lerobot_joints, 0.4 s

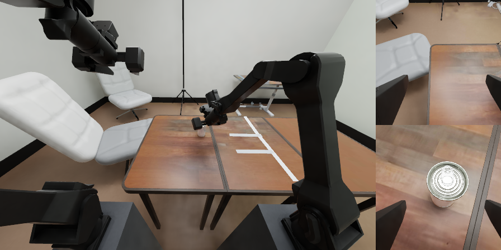R joints 20 124 71 1 0 0, 477 -75 103, 57 20 -79, 34 -94 1, 86. L joints 0 69 73 -43 0 0, 354 247 408, 78 -1 -63, -1 -100 0, 86. Camera -67 26 491, 81 0 -58, 1 -100 1
{"right_j1.pos": 20.1, "right_j2.pos": 123.7, "right_j3.pos": 70.6, "right_j4.pos": 0.8, "right_j5.pos": 0.5, "right_j6.pos": 0.1, "right_grip.pos": 100, "left_j1.pos": -0.1, "left_j2.pos": 69.4, "left_j3.pos": 73.4, "left_j4.pos": -42.9, "left_j5.pos": 0.4, "left_j6.pos": 0.1, "left_grip.pos": 100}

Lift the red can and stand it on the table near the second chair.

{"right_j1.pos": 20.3, "right_j2.pos": 134.8, "right_j3.pos": 78.8, "right_j4.pos": 3.8, "right_j5.pos": 0.7, "right_j6.pos": 0.4, "right_grip.pos": 100, "left_j1.pos": -0.1, "left_j2.pos": 69.4, "left_j3.pos": 73.4, "left_j4.pos": -42.9, "left_j5.pos": 0.4, "left_j6.pos": 0.1, "left_grip.pos": 100}
